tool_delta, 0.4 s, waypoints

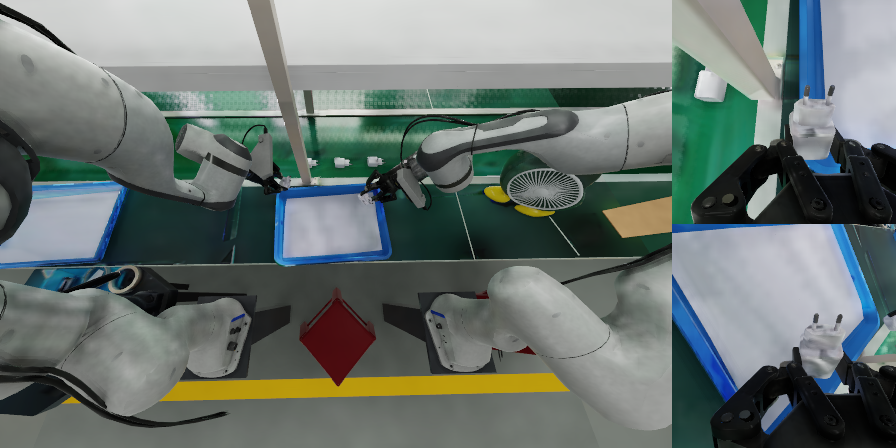R 117 628 349, -73 66 -19, -67 -63 40, 39. L -203 640 413, 48 86 18, 8 16 -98, 39. Camera 723, 0 93 36, 100 0 0

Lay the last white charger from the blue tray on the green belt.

R433485439511485423462 L415410504517449512461
